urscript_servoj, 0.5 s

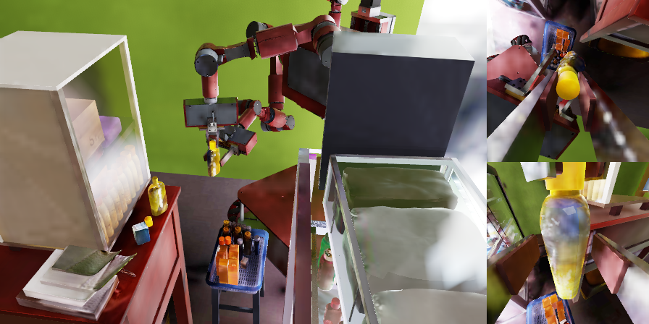R joints 111 -118 -105 -95 -5 47 -16, 525 51 791, 87 43 -22, 44 -90 -1, 55. L joints -41 105 61 -55 13 -76 84, 528 50 852, 0 0 -100, 89 -46 0, 19. Camera 1019 955 1481, -46 -69 -56, -83 56 0
servoj([1.9367, -2.0586, -1.8298, -1.6650, -0.0805, 0.8225, -0.2763]) # right
rq_move(103) # right
servoj([-0.7229, 1.8240, 1.0603, -0.9643, 0.2285, -1.3237, 1.4703]) # left
rq_move(202) # left

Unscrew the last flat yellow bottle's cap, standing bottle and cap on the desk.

servoj([1.9380, -2.0585, -1.8284, -1.6649, -0.0798, 0.8235, -0.2764]) # right
rq_move(255) # right
rq_move(255) # left
